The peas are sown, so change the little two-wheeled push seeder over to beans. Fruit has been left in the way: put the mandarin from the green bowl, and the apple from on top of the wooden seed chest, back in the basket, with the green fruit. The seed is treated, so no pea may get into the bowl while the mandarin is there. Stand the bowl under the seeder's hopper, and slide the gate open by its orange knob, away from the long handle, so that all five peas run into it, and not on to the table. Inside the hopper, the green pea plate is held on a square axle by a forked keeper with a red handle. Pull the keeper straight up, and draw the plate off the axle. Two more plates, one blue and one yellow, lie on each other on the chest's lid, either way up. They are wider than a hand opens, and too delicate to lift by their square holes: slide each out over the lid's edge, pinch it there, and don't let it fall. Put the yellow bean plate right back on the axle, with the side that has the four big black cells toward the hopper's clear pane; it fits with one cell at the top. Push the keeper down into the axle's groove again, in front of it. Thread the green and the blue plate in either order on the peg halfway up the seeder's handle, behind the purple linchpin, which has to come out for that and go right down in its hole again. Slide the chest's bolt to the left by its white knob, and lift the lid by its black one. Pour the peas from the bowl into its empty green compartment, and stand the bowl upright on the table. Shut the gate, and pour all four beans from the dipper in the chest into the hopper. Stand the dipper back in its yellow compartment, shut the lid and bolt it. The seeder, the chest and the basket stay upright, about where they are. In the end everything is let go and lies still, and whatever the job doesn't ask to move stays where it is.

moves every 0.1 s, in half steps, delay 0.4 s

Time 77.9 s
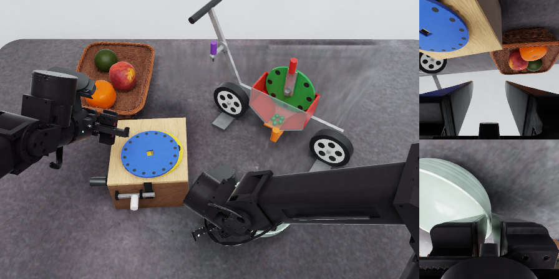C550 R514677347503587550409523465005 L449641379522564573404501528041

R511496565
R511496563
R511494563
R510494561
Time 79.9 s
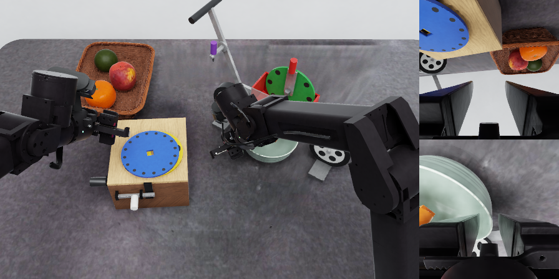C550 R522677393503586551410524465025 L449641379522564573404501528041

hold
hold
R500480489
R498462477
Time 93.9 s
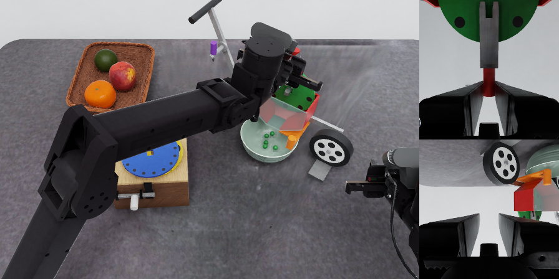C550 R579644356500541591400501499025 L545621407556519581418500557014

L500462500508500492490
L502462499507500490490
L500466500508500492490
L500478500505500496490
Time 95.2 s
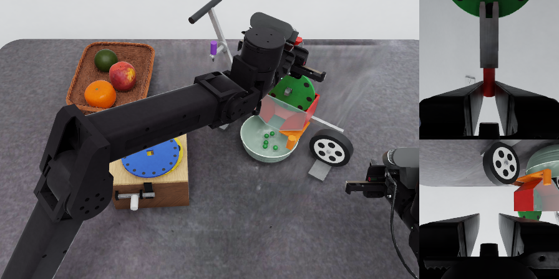C550 R579644356500541591400501499025 L544615406556515581418501557014

L452572416454508540490
L451582410453510543490
L449584406452512544490
L452588407452514545490
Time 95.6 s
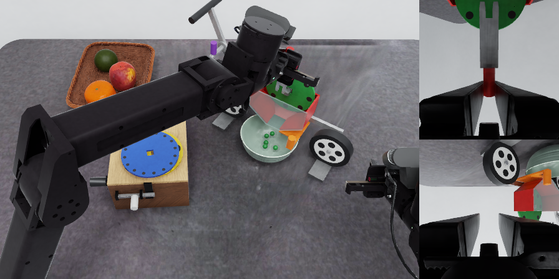C550 R579644356500541591400501499025 L538616396554537576419500558014

L453592409452514545490
L455600415454514545490
L457610414453514547490
L459610418456514548490
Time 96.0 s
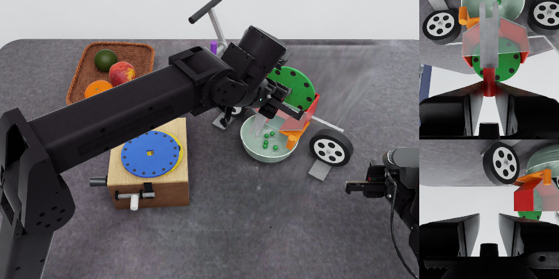C550 R579644356500541591400501499025 L529629380544569557423496564014

L461608419458516547490
L460608421458518547490
L459606422458516547490
L456592426459516545490
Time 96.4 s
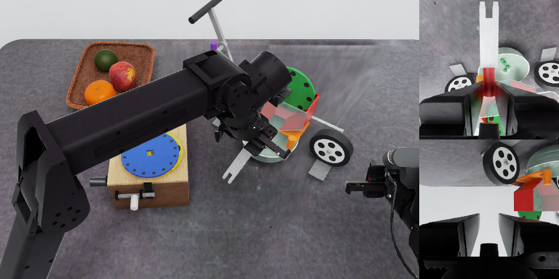C550 R579644356500541591400501499025 L522646365525592531430495571014

L455580428460514542490
L462566445468510532490
L467558456476508524490
L480554474487504515490
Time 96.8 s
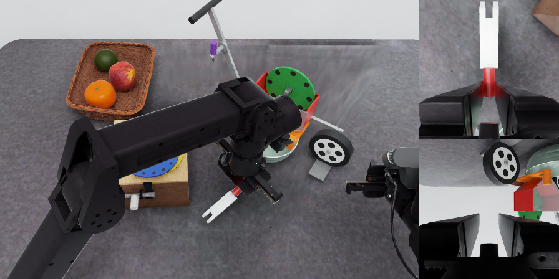C550 R579644356500541591400501499025 L516666351500600505439495579014

L487554486491502509490
L494544492495502504490
L493534494
L493518494497500503521
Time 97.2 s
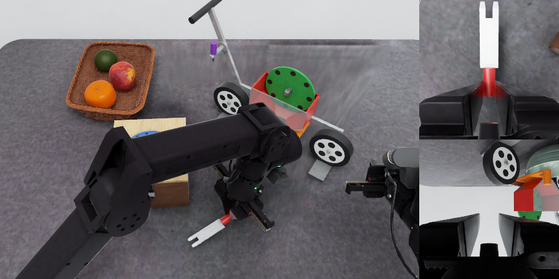C550 R579644356500541591400501499025 L511678343483598490444499583014

L493510494495500504521
L490504493495500504515
L488504492495500504500
L488504492495500504500
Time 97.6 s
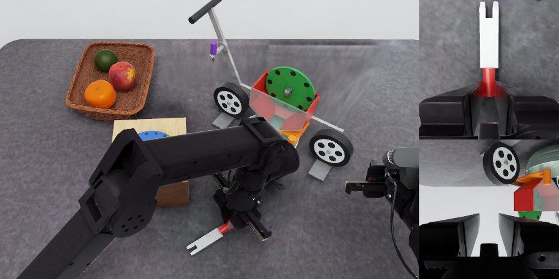C550 R579644356500541591400501499025 L511685342482598489445499583016

L491500495
L493500494
L494500496
L497500497
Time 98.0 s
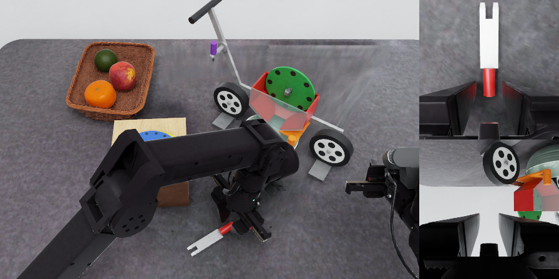C550 R579644356500541591400501499025 L510686342481598488445499583033

hold
hold
hold
hold
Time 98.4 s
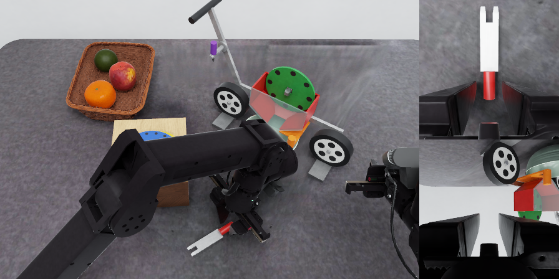C550 R579644356500541591400501499025 L510686341480597487445500583033

L499474503
L499448503502500499500
L498434529517494488500
L498430554531488477500
L499432590546482466500
L500436607554478463500
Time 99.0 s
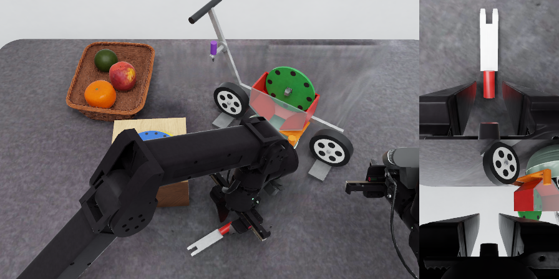C550 R579644356500541591400501499025 L510684342480597487445500583033

L499438616556476459500
L500436618558476459500
L500434623558476459500
L500434623557474457500
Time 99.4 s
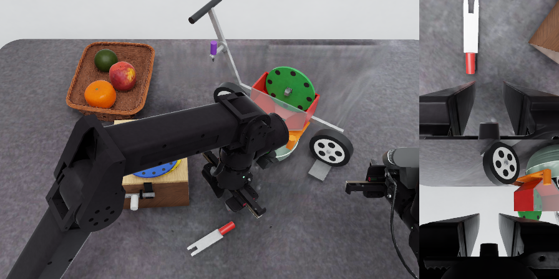C550 R579644356500541591400501499025 L508671351495600504439493579033

L496432624557474457500
L496428624557476457500
L495424625559476456500
L492422624559476456500
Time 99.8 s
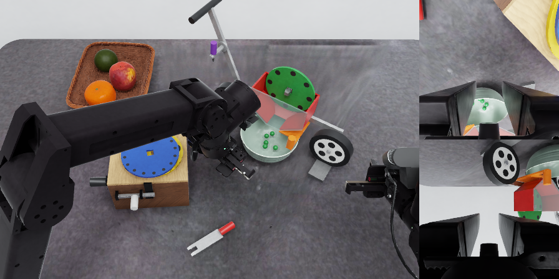C550 R579644356500541591400501499025 L506661372515591538426485565033

L490420620560476458500
L491416618560478458500
L494426604553480461500
L494432590545484464500
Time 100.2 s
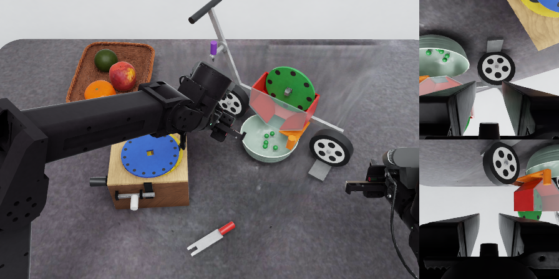C550 R579644356500541591400501499025 L503652393527569567413487548033

L496444565534488474500
L496452545528490479500
L499468522516494486500
L500480511509496491500
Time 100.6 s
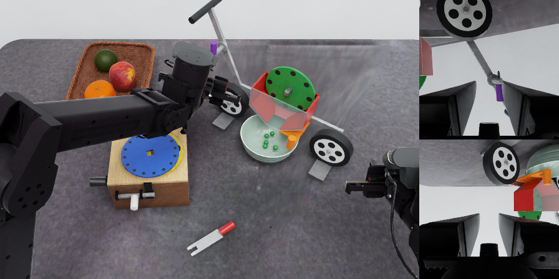C550 R579644356500541591400501499025 L501641414529537588406495534033

L500486504506498493500
L500488504504498494500
L500490504505498496500
L499492503
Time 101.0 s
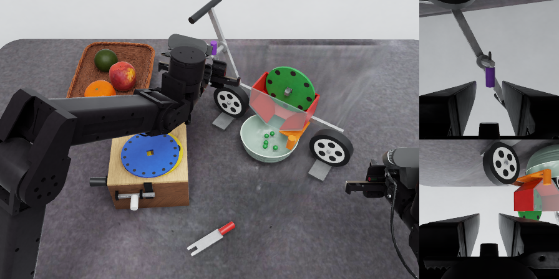C550 R579644356500541591400501499025 L501635421528523593404499529033

L499494503
L498496501
hold
hold
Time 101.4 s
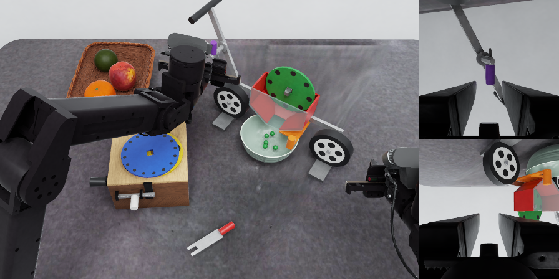C550 R579644356500541591400501499025 L501634421528521594404500529033

hold
L504502514
L505506526499500498500
L505508522
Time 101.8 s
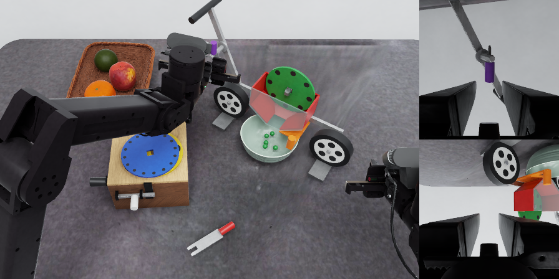C550 R579644356500541591400501499025 L501634422528520594404501528033

L506508517
L510506517
L510506517
L505508511
L507506510
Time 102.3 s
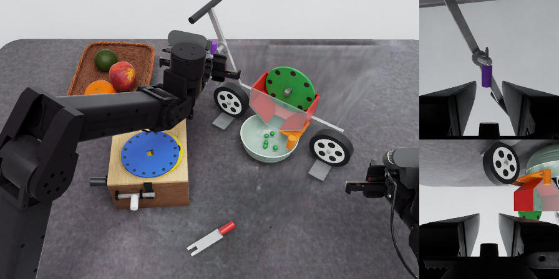C550 R579644356500541591400501499025 L501634426527519594404501527033

L508504512
L508506514
L508508512
L505506506498502501492
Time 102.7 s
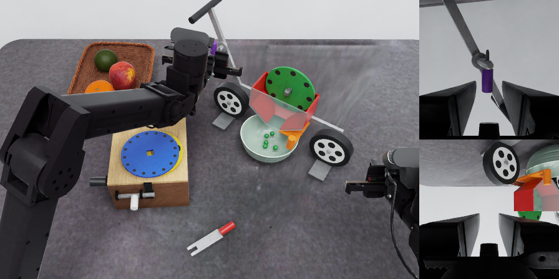C550 R579644356500541591400501499025 L502635428527519594404502527033

L503504503498502501492
L504502500498502501484
L504504498498502501484
L504504498498502501486
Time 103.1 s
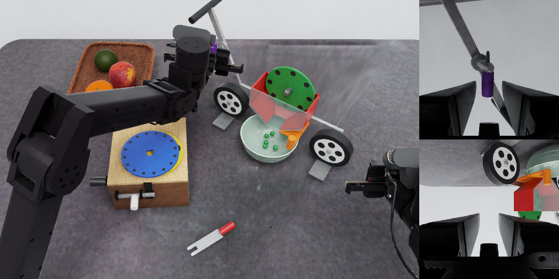C550 R579644356500541591400501499025 L503635431527519594404502527031

L502504499498502501490
L502504499498502501490
L502504499498502501494
L502504499498500501494
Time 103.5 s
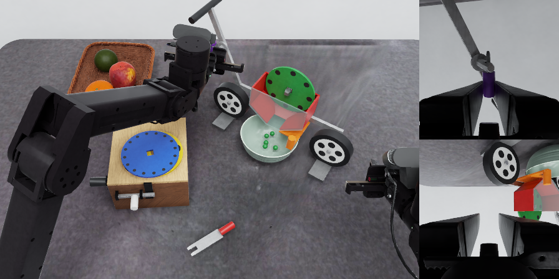C550 R579644356500541591400501499025 L503635431527519594404502528015

L502504499498500501494
L502504499
L502504499
L502504499
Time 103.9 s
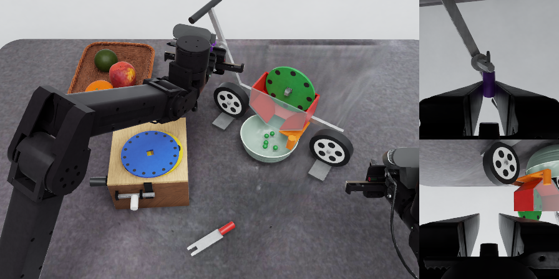C550 R579644356500541591400501499025 L503635431528520594404502528014

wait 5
L499494498
L499484498
L499476498
L499470498
L499462498
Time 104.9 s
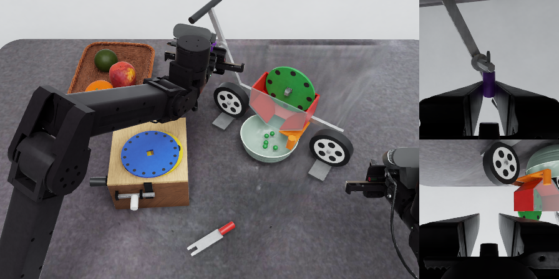C550 R579644356500541591400501499025 L503635431527520594404502528014

L499454498
L497446499507500497490
L498440501509500496490
L498446501509500496490
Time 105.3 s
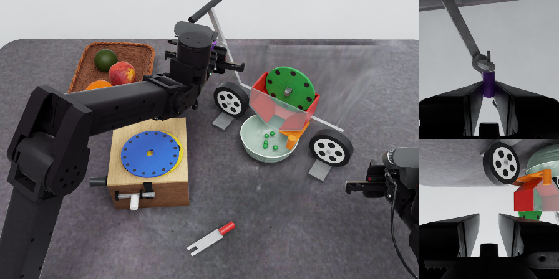C550 R579644356500541591400501499025 L504635431527523593404501528014

L498458501507500497490
L497474499
L498478501
L498476501505500498490
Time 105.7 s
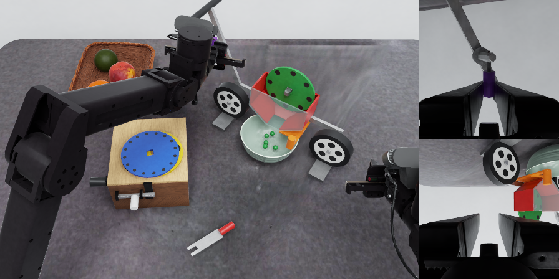C550 R579644356500541591400501499025 L504632431528523593404501528014

L498476501505500498490
L498478501505500498490
L498484501
L498490501
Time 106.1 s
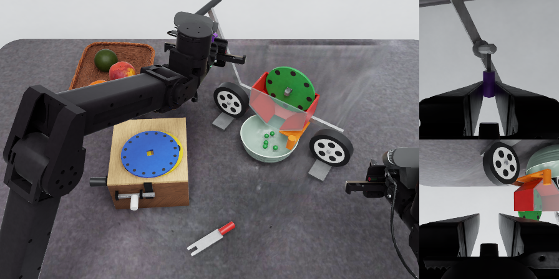C550 R579644356500541591400501499025 L504630431528523593404501528014

L498496501
hold
hold
hold
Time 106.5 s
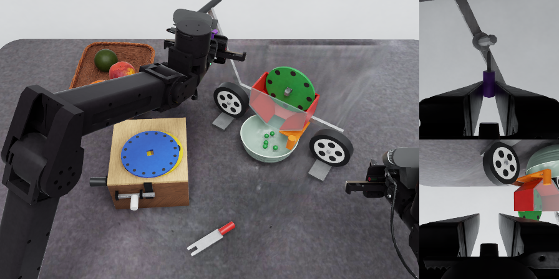C550 R579644356500541591400501499025 L504628431528521594404501529014

R491498519497488499500 L499492478498502501490
R482494539495474498500 L500482456499506503490
R467484567494454496500 L498488418497514503490
R456476588494440496500 L495500391495522504490
R451474601496432495500 L489516378494526505490
R449474602496428495500 L485522373494528505490
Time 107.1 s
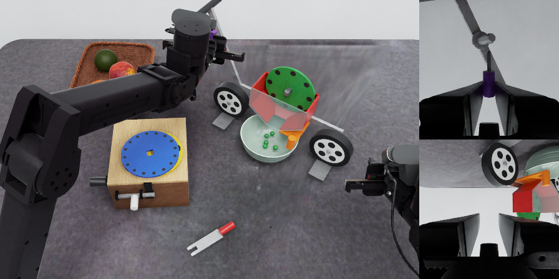C550 R579644358496543590400501495025 L503627429529521593404501529014

R448478600496428495500 L482528372494528505490
R446484594496430495500 L482530372495530504490
R448492580497440497500 L480534373495530504490
R451496568497446499500 L480538373495530504490
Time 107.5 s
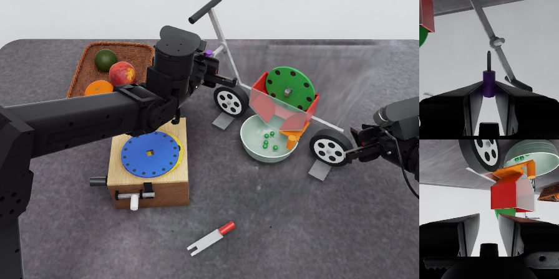C550 R572640376466548581408501460025 L500627408540526588409500542014

R461504546498460501500 L479540374495528504490
R469508529498472501500 L477542375495528504490
R480508509498484501500 L475544375494528505490
R488506499499492503500 L475546375494528505490
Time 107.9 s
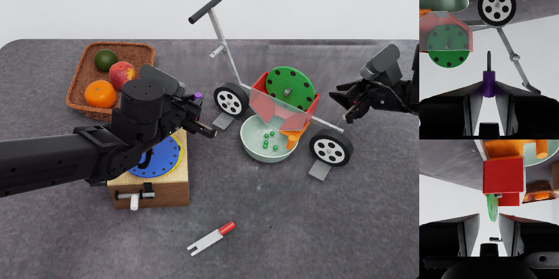C550 R564636397439551560431503428025 L495634382554531578418499558014

R495506494 L473552376492528506490
R496504495 L471558375492528506490
R496504495 L469560376492528508490
R496504495 L469564380491528509490
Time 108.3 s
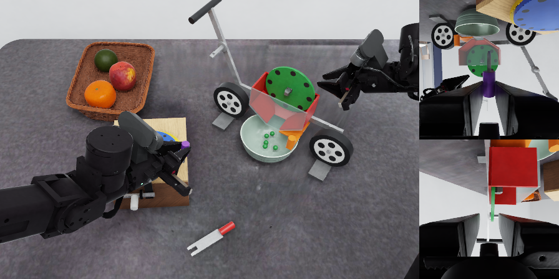C550 R560636403431551551443504418025 L490641358567535566430499571014

R497504497 L471558397492524508490
R499506498 L474556408493520510490
R499504498 L480542436494514507490
L481534458494508507490
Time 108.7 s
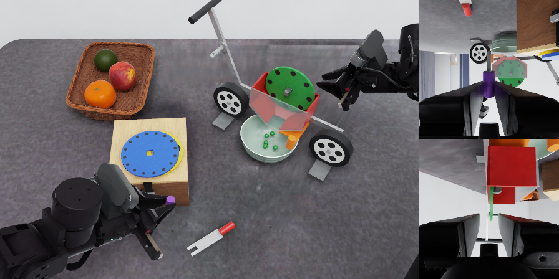C550 R559636403430550550443504418025 L484651334576539552444500583014

L488520479
L494510492
hold
hold
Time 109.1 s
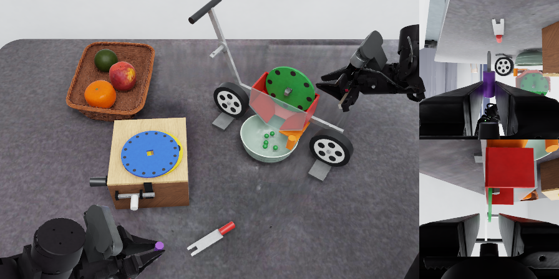C550 R559637402429550550444503417025 L480660319581543540455501589014

hold
R490508507
R480516513497500499500
R484514514
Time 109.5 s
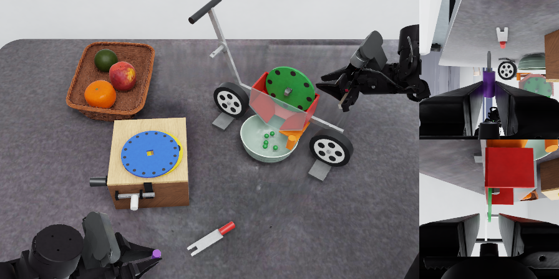C550 R559637402429550550444502417025 L479662317580545539456501590014

R489512514
R489506516
R489508516
R492506512
R494506511
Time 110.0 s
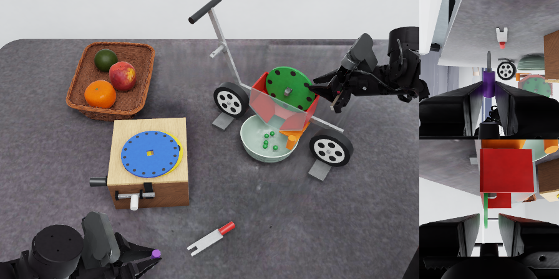C550 R556639403428551548445501416025 L479662317580545539456501590014

R492508512
R490508513
R492510512
R498506510502504499475
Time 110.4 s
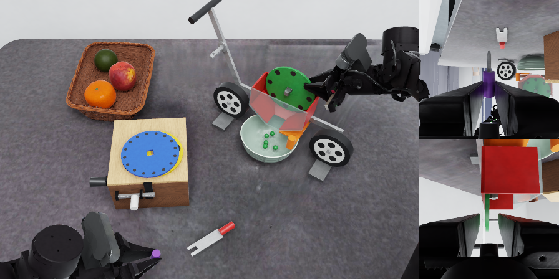C550 R554640405429551548445501417025 L479662317580545539456501590014

R501502506502504499475
R502500505502502499488
R502498505
R502498504
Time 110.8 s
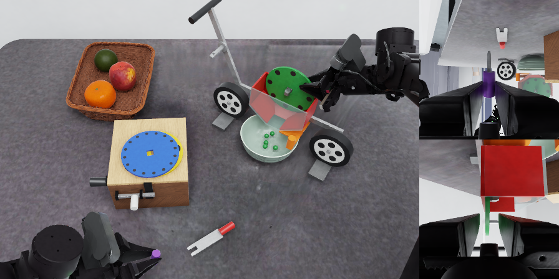C550 R552642406429551548445501417018 L479662317580545539456501590014

R502500504
R502498504
R502498504
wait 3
R499500503495500502496
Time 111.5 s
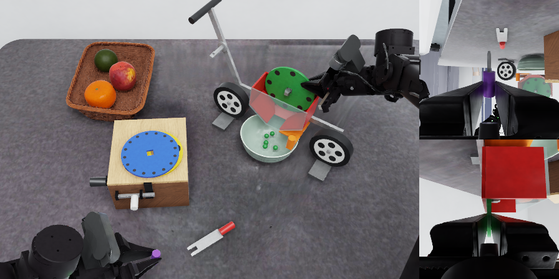C550 R552642407429551549444501417005 L479662317580545539456501590014

R501500502488500508496
R501500502485500511496
R501500502485500511496
R500500500487500510496
R497500499487500510496
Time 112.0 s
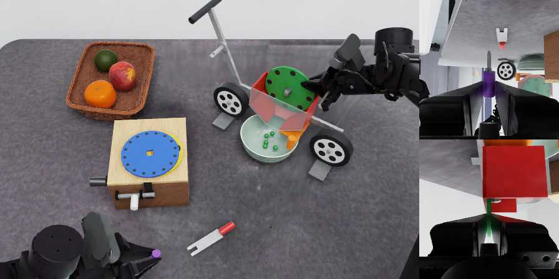C550 R552642407429551548444499417005 L479662317580545539456501590014

R494500492492500506496
R488500483
R489500485
R489500485
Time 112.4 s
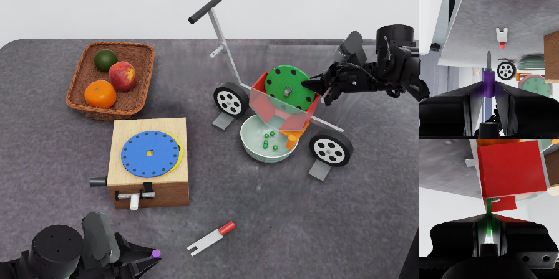C550 R552642407426551544444488418005 L479662317580545539456501590014

R488500483
R488500483
R488500483
R488500483
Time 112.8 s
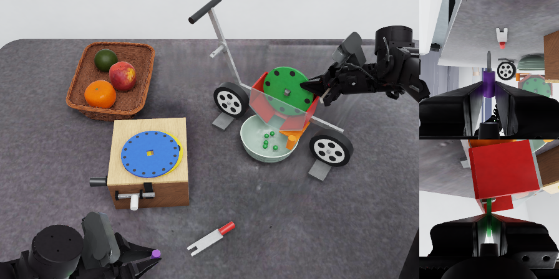C550 R551642406425551543444486419005 L479662317580545539456501590014

R489498485
R494496492
R497496497
R498496496
